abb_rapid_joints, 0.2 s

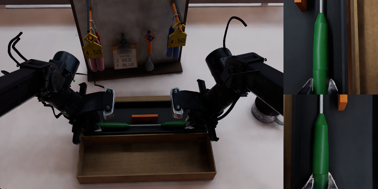R joints 15 120 93 -54 -25 -75, 392 -117 42, -3 44 -90, 100 5 -1, 16. L joints -14 117 86 -49 26 71, 383 131 41, 2 -47 -88, -100 -4 0, 16. Camera 4 -1 721, 58 2 -82, 2 -100 -1
T_ROB_R: MoveAbsJ [14.9,119.7,93.1,-54.3,-25.2,-75.0], vmax, fine, tool0;
T_ROB_R: g_MoveTo 16.3;
T_ROB_L: MoveAbsJ [-14.3,117.1,85.5,-49.0,26.3,71.0], vmax, fine, tool0;
T_ROB_L: g_MoveTo 16.4;

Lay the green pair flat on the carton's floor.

T_ROB_R: MoveAbsJ [14.9,119.2,93.9,-55.5,-25.2,-75.0], vmax, fine, tool0;
T_ROB_R: g_MoveTo 0.0;
T_ROB_L: MoveAbsJ [-14.3,116.5,86.3,-50.2,26.3,71.0], vmax, fine, tool0;
T_ROB_L: g_MoveTo 0.0;
